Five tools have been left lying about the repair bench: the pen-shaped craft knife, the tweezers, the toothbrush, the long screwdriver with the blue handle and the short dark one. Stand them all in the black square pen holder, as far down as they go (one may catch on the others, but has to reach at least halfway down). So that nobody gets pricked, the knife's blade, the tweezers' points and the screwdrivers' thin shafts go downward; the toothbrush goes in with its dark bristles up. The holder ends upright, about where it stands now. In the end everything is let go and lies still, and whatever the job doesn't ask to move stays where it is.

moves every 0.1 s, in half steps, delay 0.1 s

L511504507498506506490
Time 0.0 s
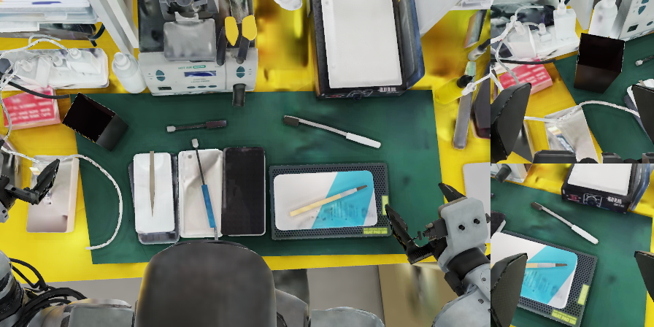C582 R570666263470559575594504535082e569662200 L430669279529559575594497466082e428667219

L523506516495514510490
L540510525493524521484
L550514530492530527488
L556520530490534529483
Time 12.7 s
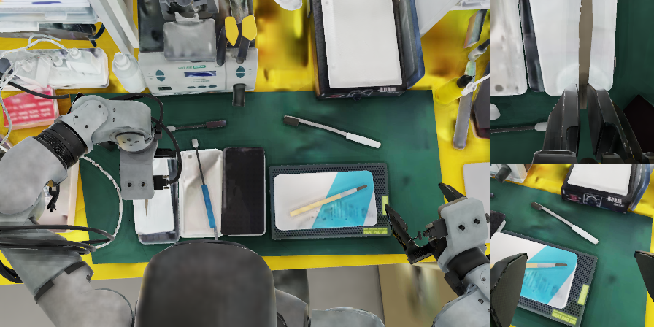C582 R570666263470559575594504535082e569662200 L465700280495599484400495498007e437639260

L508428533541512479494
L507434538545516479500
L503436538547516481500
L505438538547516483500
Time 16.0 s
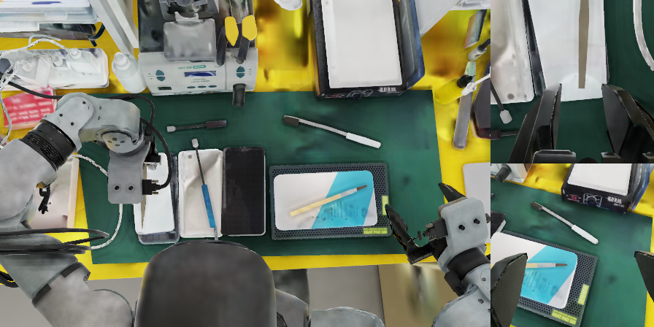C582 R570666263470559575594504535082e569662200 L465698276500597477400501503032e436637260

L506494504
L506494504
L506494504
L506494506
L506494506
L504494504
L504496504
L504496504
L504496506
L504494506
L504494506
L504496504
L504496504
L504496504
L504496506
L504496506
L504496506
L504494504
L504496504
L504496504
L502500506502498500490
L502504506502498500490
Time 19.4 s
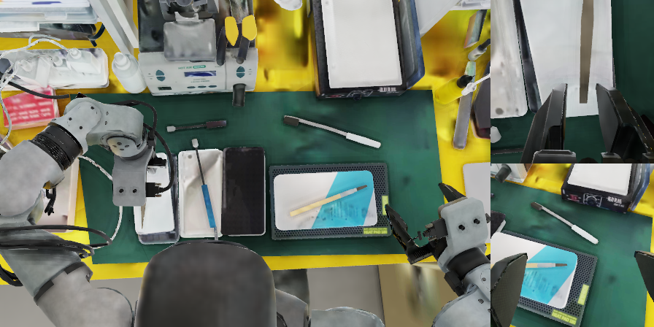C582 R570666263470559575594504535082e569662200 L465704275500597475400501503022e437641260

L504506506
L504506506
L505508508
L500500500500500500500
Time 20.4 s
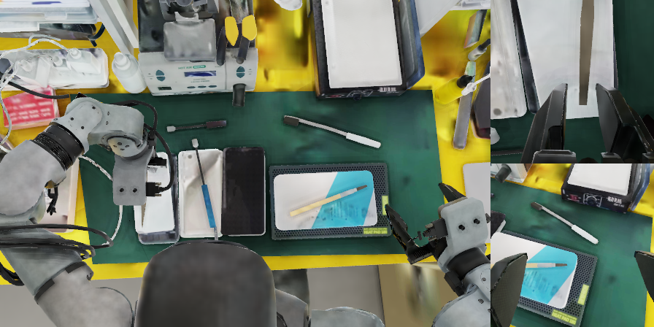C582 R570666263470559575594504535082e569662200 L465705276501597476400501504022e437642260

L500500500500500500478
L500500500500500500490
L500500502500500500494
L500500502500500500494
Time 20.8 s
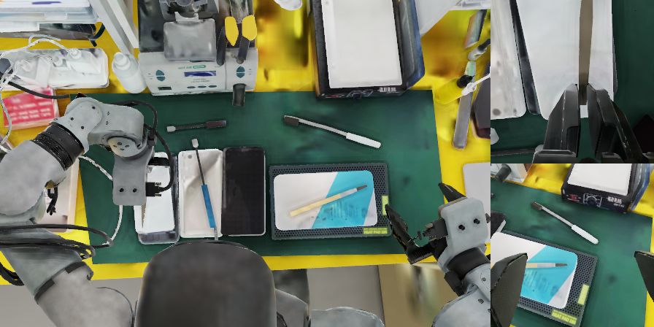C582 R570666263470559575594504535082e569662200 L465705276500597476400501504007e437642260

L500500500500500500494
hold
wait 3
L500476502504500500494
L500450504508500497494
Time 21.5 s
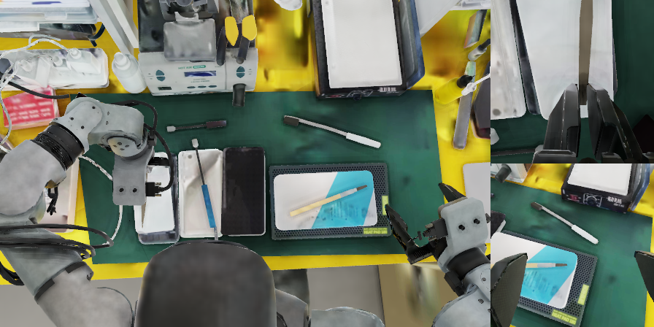C582 R570666263470559575594504535082e569662200 L465705276500597476400501503007e437641260

L507426516521502488494
L514420527531504482494
L516424533541508479494
L517428537545510481494
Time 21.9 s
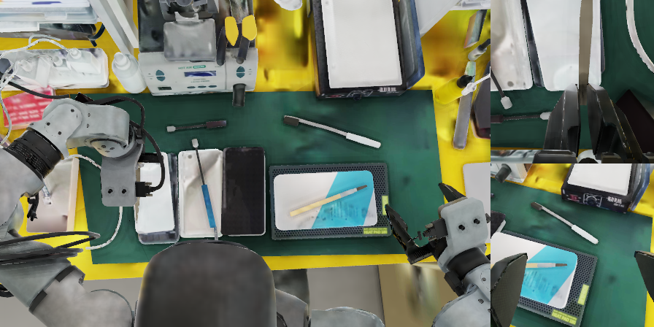C582 R570666263470559575594504535082e569662200 L464694279505599488400505503007e432635256

L509434537547510485494
L507434538547510485494
L501436536547512489494
L499436536547514491494
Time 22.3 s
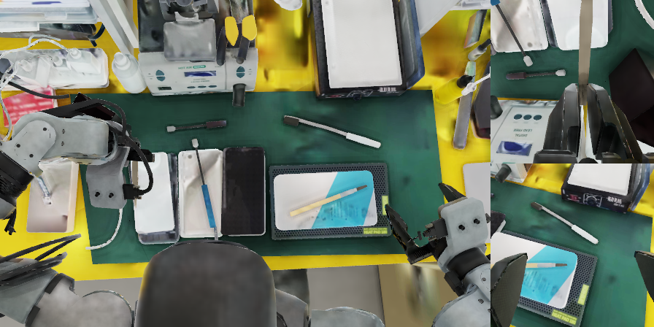C582 R570666263470559575594504535082e569662200 L464683284515598513401513509007e427630248

L496436534548514493494
L494434532548514493494
L492434531550514494494
L490434529550514498494
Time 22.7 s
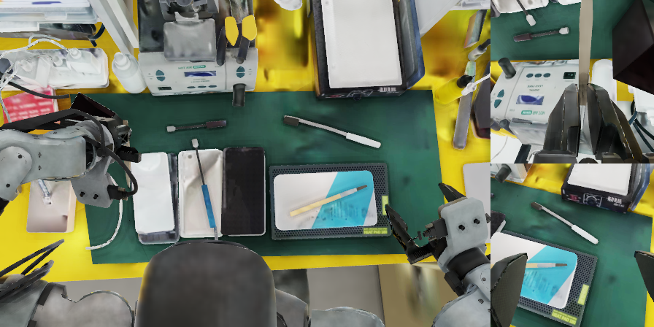C582 R570666263470559575594504535082e569662200 L462673289521591537403515519007e424627240

L488434529550514500494
L488432531548514501494
L484434531548514503494
L482436529548514505494
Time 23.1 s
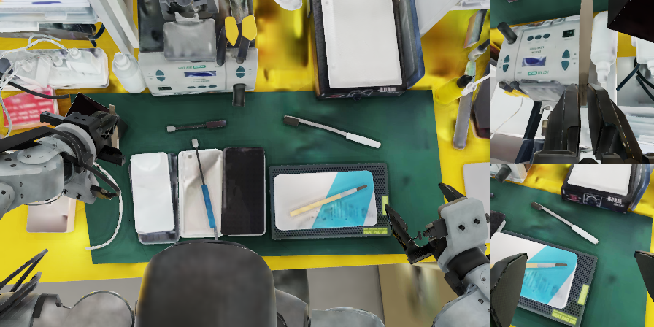C582 R570666263470559575594504535082e569662200 L460663293526577558405510529007e422625232

L474444528549514509494
L474450528547518511494
L474468524537516511494
L477486518527514512494
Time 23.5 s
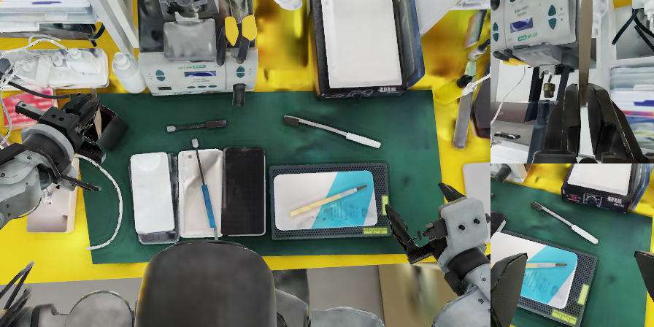C582 R570666263470559575594504535082e569662200 L455655297529560574407498538007e421624224

L481494511521510511494
L483496509517508509494
L485496509515506507494
L486498507511508507494
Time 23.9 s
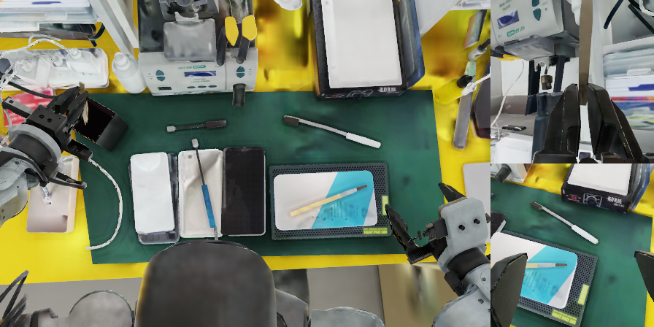C582 R570666263470559575594504535082e569662200 L452654299531553579410490542007e422623220

L484498505511506509494
L484500505511506509494
L488498505509504507494
L492498503504504506494
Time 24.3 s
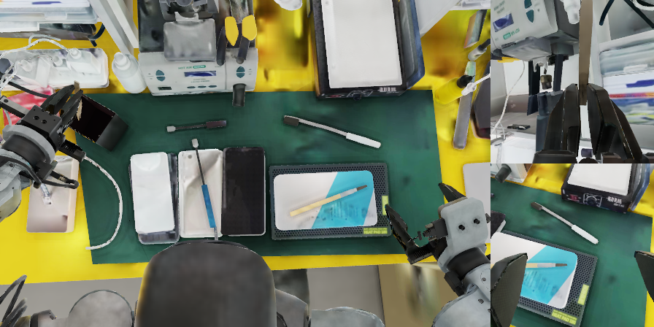C582 R570666263470559575594504535082e569662200 L450654299532550580412485545007e422623219

L494496502
L494496502
L494496502
L494496502
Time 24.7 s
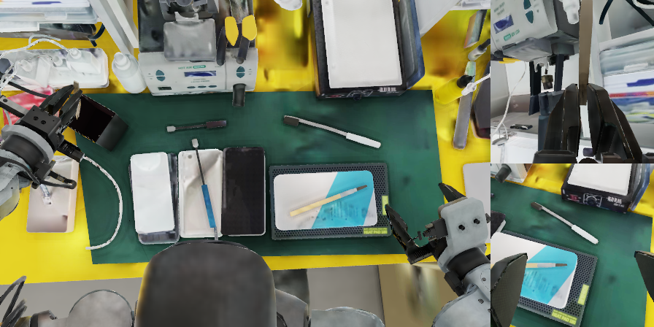C582 R570666263470559575594504535082e569662200 L450655299533550580413483546007e422623219

L494496502
L496498502
L496496502
L496496502
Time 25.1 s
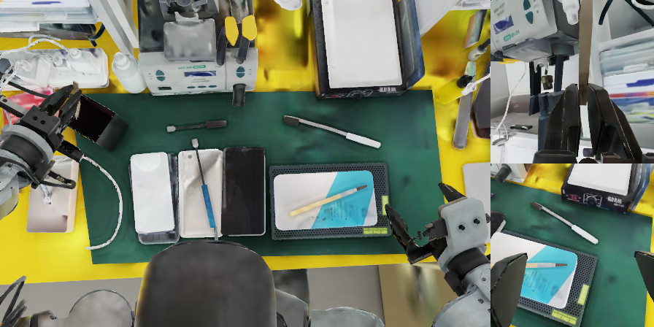C582 R570666263470559575594504535082e569662200 L450655299533550580413483546007e422623219

L498496502
L496496502
L498496502
L498496502
L498496502
L498496502
L498496502
L498496502
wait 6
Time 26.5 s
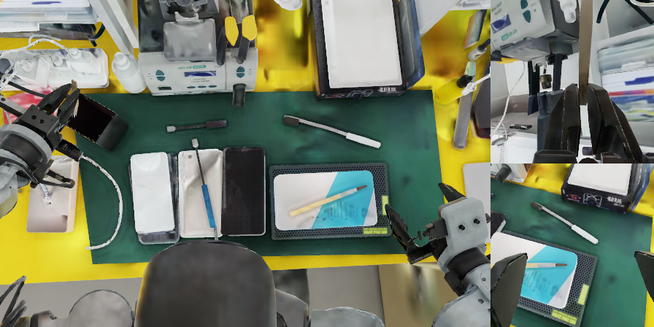C582 R570666263470559575594504535082e569662200 L449654299532550581413482546007e422623219

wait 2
L502524500
L506546500
L508570497
L506578500
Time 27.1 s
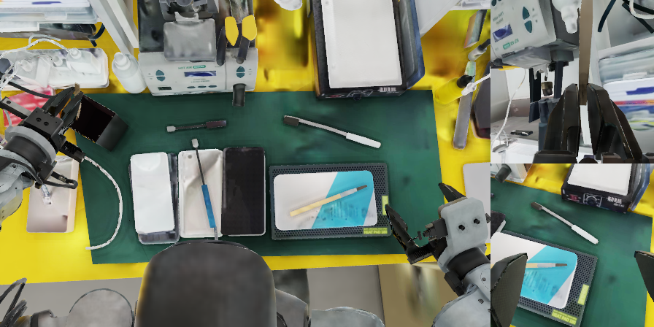C582 R570666263470559575594504535082e569662200 L449659299532550580413482546007e422624220

L504576500
L500550500
L498540500
L498536500
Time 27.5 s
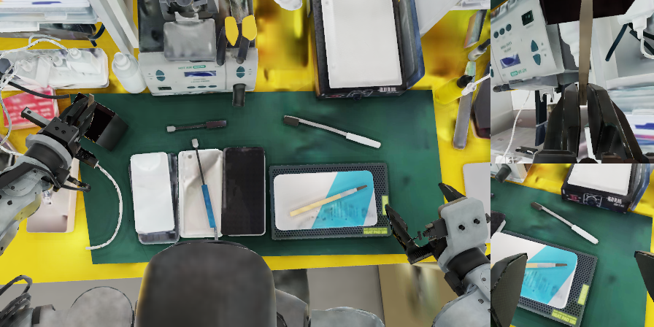C582 R570666263470559575594504535082e569662200 L450671299533550580413482547007e421625224

L500538500
L498530500
L500524500
L500520498
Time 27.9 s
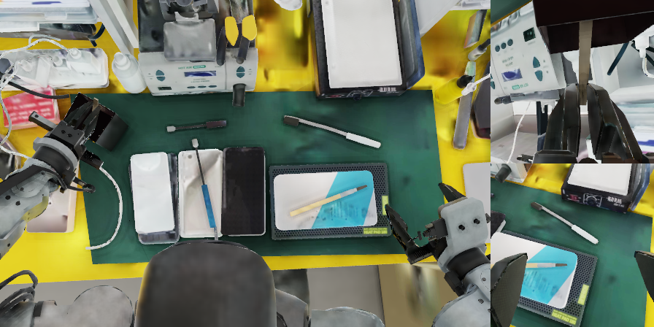C582 R570666263470559575594504535082e569662200 L450677299533550580413482547007e421627227

L500516498
L500514498
L500514498
L500516498
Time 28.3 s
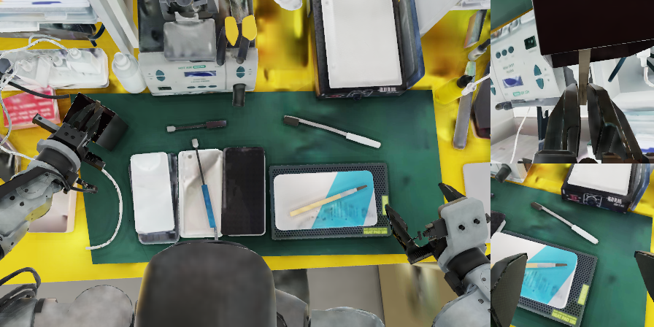C582 R570666263470559575594504535082e569662200 L450680299533550580413482546007e421628229

L500514500
L500508500502498498516
L500502498502498498516
L500500498500500498512
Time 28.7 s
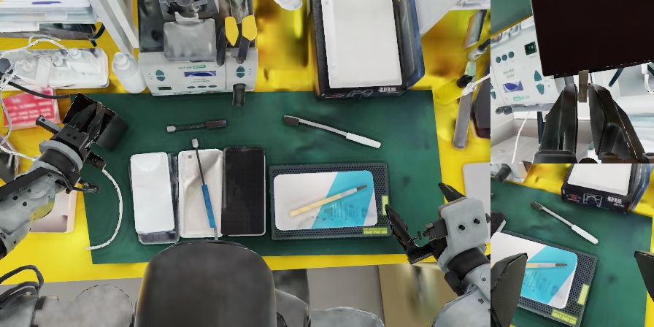C582 R570666263470559575594504535082e569662200 L450682299532549581413482546015e421629230

hold
hold
hold
hold
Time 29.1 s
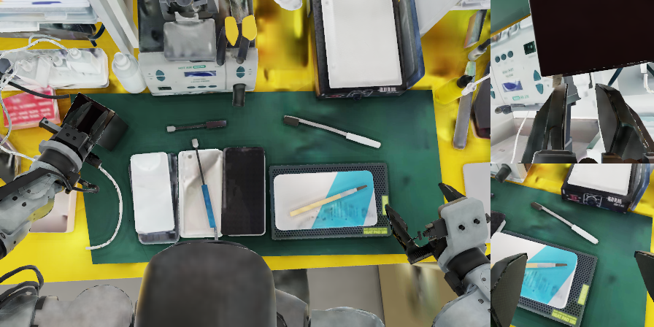C582 R570666263470559575594504535082e569662200 L450682299533549581413482546021e421629230

hold
hold
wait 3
L493486486
L486470473502500502500
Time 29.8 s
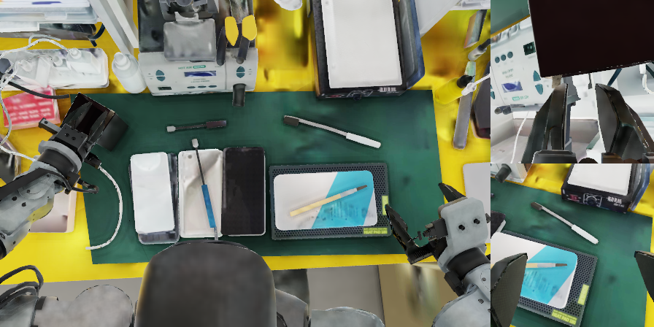C582 R570666263470559575594504535082e569662200 L449682299532549581413482546021e421629229

L500460466499492492500
L520460466499486480500
L537476481496478470500
L542494497494474468500
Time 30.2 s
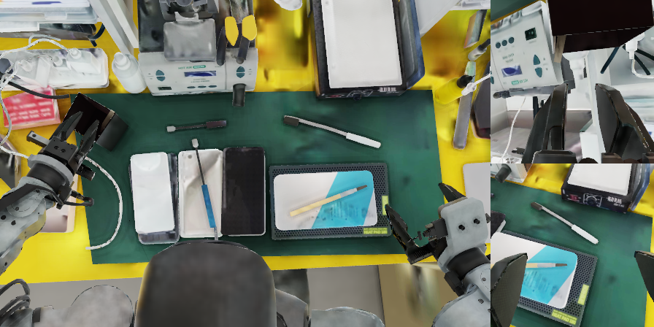C582 R570666263470559575594504535082e569662200 L448676294529548583409487540021e421625223

L545504507490472467505
L541508509488470467505
L539510509486468467505
L539510509486470467500
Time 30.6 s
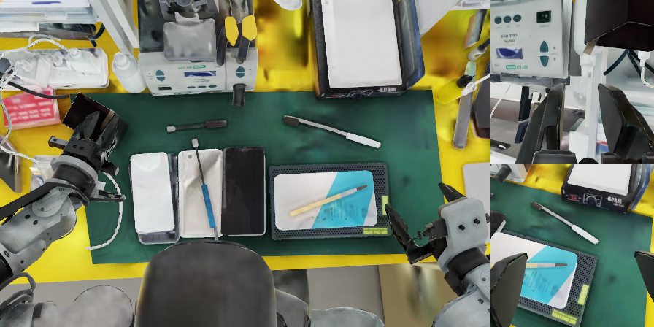C582 R570666263470559575594504535082e569662200 L456676295524547585403506524026e421627227

L535512512484468469500
L535514512482468471500
L533516514482468471500
L529514514482468473500
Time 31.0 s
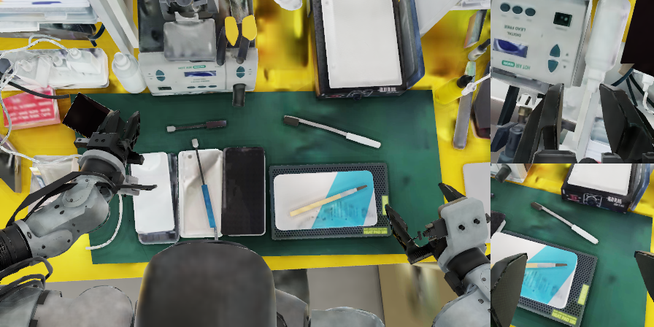C582 R570666263470559575594504535082e569662200 L463679297518552584403524505028e421632236

L525516514480466475500
L523518516480466475500
L523520516480466477500e523542546
L521522517478464478500e527544544
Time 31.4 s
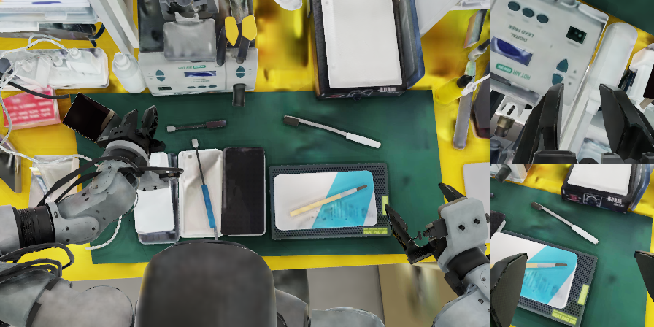C582 R570666263470559575594504535082e569662200 L469683299511560579409538483028e425638246

L523518516480464479500
L525516518480464479500
L523520514481464481500
L523520512479464481500
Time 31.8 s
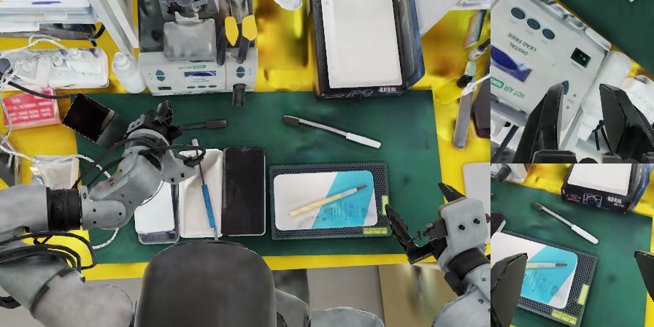C582 R570666263470559575594504535082e569662200 L474688301503570571419544460028e431645254

L525520512479462481500
L527518512479462481500
L527518510481462481500
L527516508481462483500
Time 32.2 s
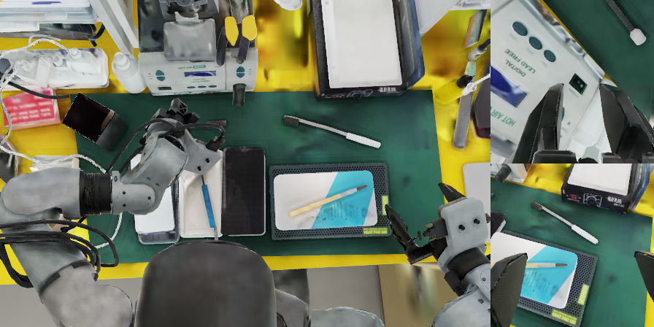C582 R570666263470559575594504535082e569662200 L479693302497580560435544438028e440650260

L529516506481462483500
L529514506481462483500
L528514504481460485500
L530514502481460485500
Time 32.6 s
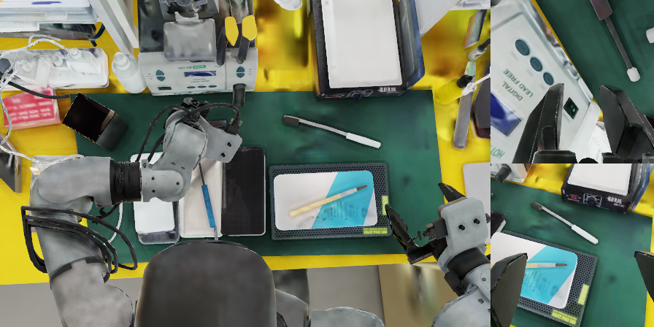C582 R570666263470559575594504535082e569662200 L484697302493587549451540422028e448654263

L532512502483460485500
L530510500483460485500e553494514
L534508500483460485500e555490514
L530508498483462487500
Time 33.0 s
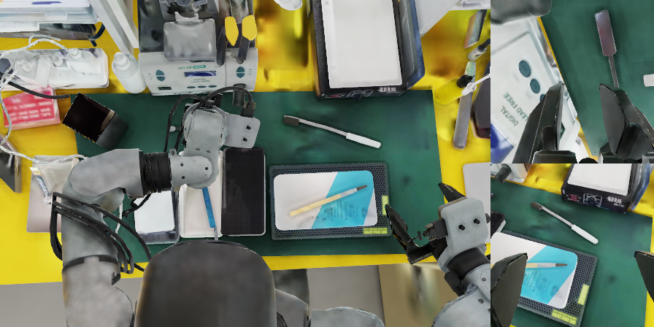C582 R570666263470559575594504535082e569662200 L490700302490593536477533408028e458656266

L520508497487472491500
L516500501493478492500
L518498499493482492500
L522498498493482492500
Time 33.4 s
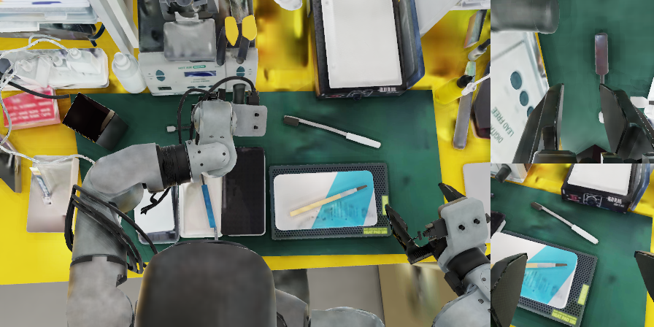C582 R570666263470559575594504535082e569662200 L493702301489596526495525403028e465656267

L522498498493484492500
L516496501496488494500
L514496499496490496500
L516496497496490496500
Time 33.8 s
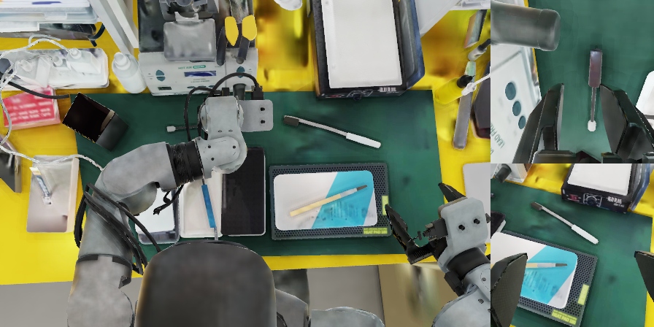C582 R570666263470559575594504535082e569662200 L495703300490597520504521402028e469656266

L516496497496490496500
L514494497498494496500
L512492499
L510492501
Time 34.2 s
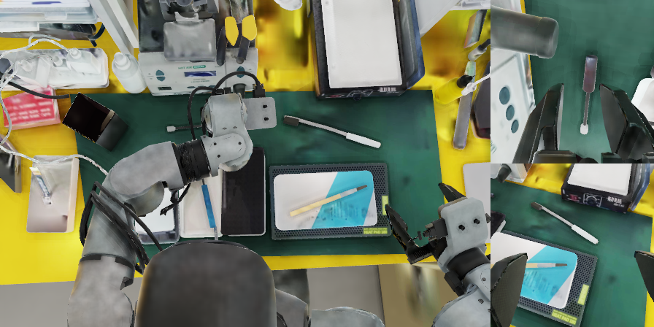C582 R570666263470559575594504535082e569662200 L496704299490598517510518402028e471656266

L510492501
L510492501e502488506
L510492501e502486506
L508494499
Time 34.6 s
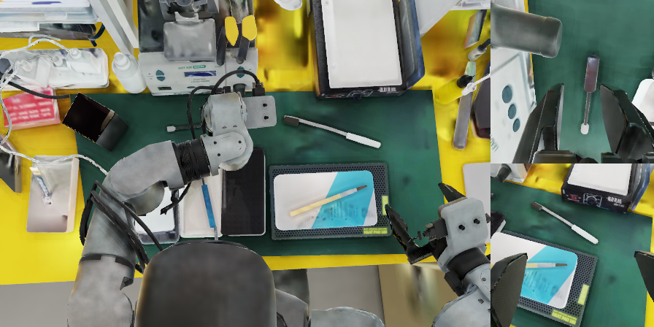C582 R570666263470559575594504535082e569662200 L496704299490598517510518402028e471655266

L506496500
L506494502
L506492504
L508492503
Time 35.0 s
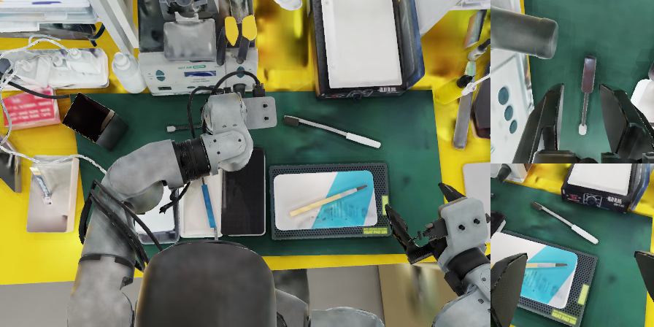C582 R570666263470559575594504535082e569662200 L496704299490598516511517402028e471655267

L506492504
L506492504
L508492503
L508492503
L508492503
L508494501
L508494501
L506496502
L506496502
L506496502
L506496502
L506496500
L504496500
L504496502
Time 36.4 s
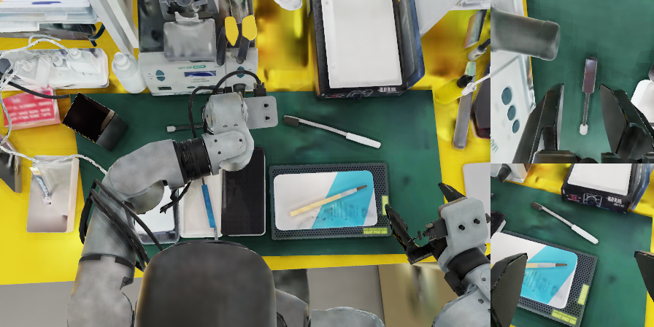C582 R570666263470559575594504535082e569662200 L497704299491598517510518402028e471654267

L502496502
L502496502
L502502500500500500494
L502506498498498500494
L502510498496498498500
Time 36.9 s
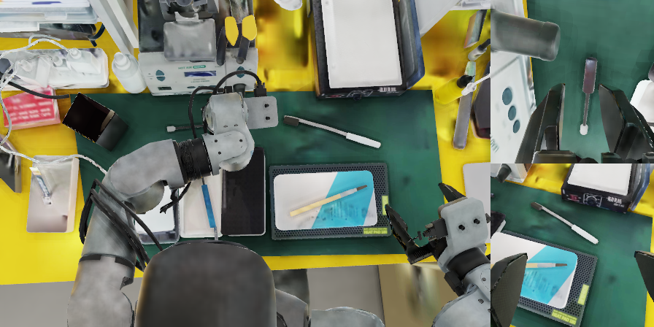C582 R570666263470559575594504535082e569662200 L497704299490598517510518402025e471654267

L504514496494498498500
L504514496494498498500
L502514496
L504510496496500498500
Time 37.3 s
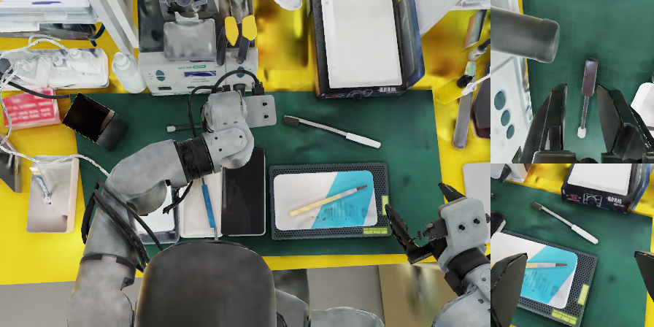C582 R570666263470559575594504535082e569662200 L496706299490598514512515402023e472655266

L504510496
L504512498
L504514498
L504514500
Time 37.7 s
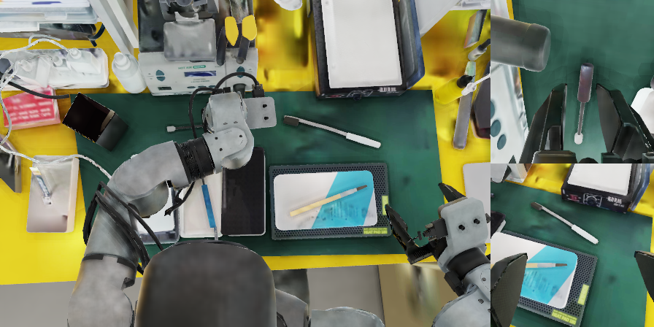C582 R570666263470559575594504535082e569662200 L497708298490599513513514402023e473656266

L504514500
L504514500
L504514498
L504512498
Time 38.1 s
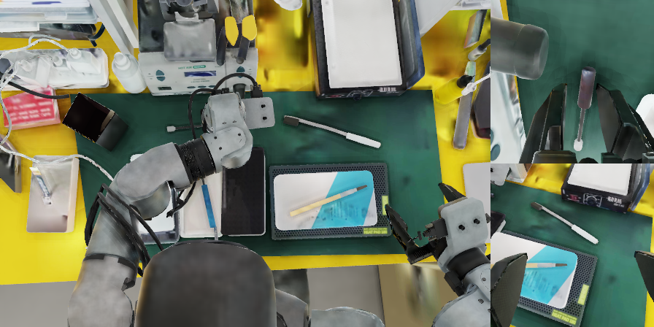C582 R570666263470559575594504535082e569662200 L496710299490599512514514402023e473657265

L500500500500500500500
L500500500
hold
hold
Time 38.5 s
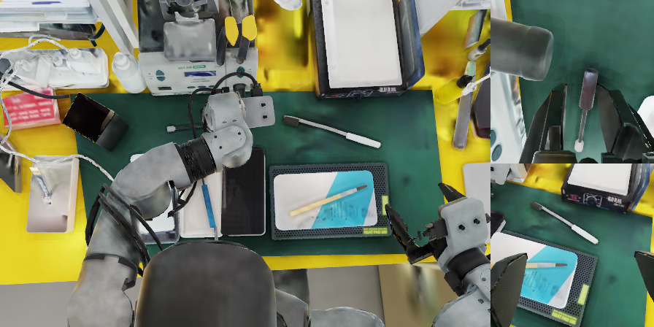C582 R570666263470559575594504535082e569662200 L496710299490599513514514402023e473657265

L504500498
hold
L502500498500502500477
L502500498500502500477
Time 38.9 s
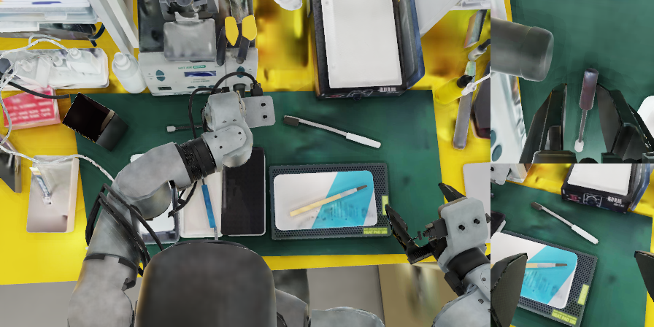C582 R570666263470559575594504535082e569662200 L496710299490599513514514402017e473657265

L504500498500502500490
L504500498500500500491
L502500498500500500491
hold
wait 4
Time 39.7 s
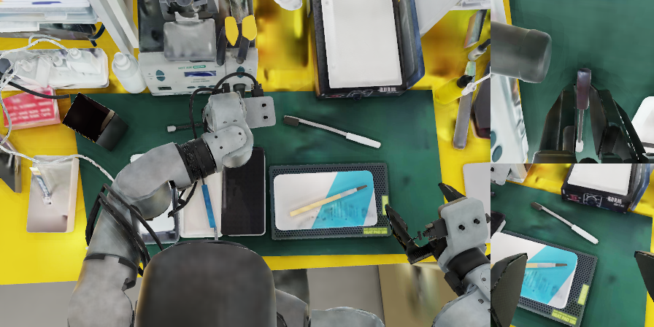C582 R570666263470559575594504535082e569662200 L497710299491599513513514402010e473657265

hold
hold
L500482500502500498491
L500462500502500496491
L496442504505502482491
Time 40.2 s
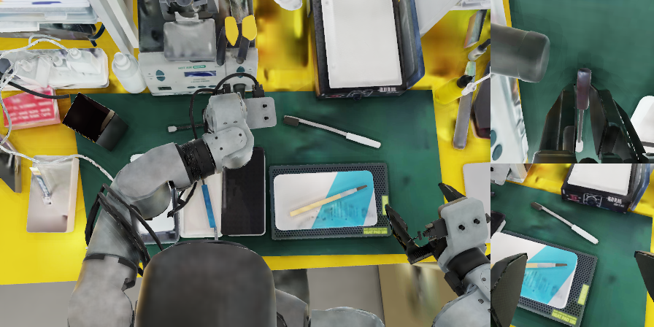C582 R570666263470559575594504535082e569662200 L497708299491599513513514402010e472657265

L494436506506500470491
L494436506507500459491
L502438504507500455491
L494438506509498453491
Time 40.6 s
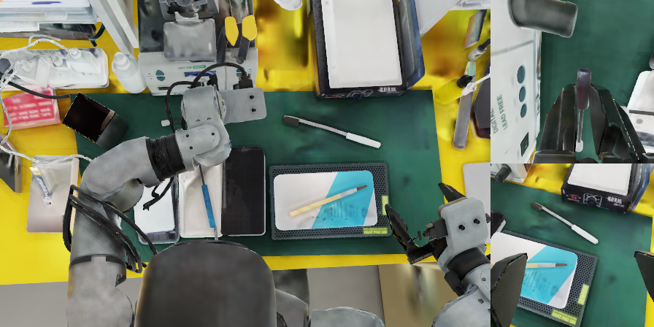C582 R570666263470559575594504535082e569662200 L494699300507598517516516403010e462655267

L495436508511498453491
L489432511513496453491
L487430513515496453491
L481428511517494455491
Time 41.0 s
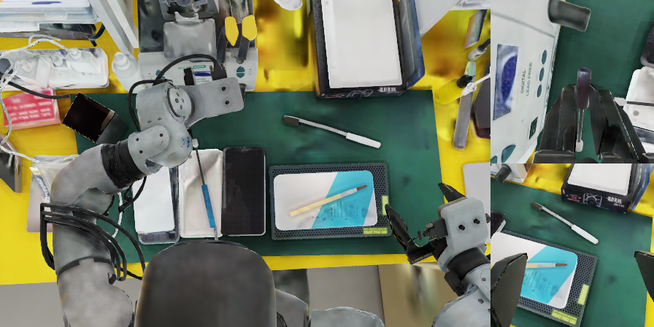C582 R570666263470559575594504535082e569662200 L492690301531592522524515404010e451657263

L479426512519494455491
L475422510521494456491
L469422508521492456491e457512465
L464422505521490458491e461512463
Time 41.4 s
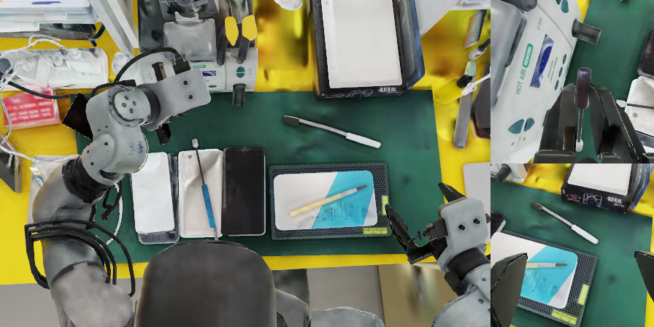C582 R570666263470559575594504535082e569662200 L487679302552579531532516407010e443661257

L462424503521488458491
L458426499521488458491
L450426498523486458491
L445430492523486460491
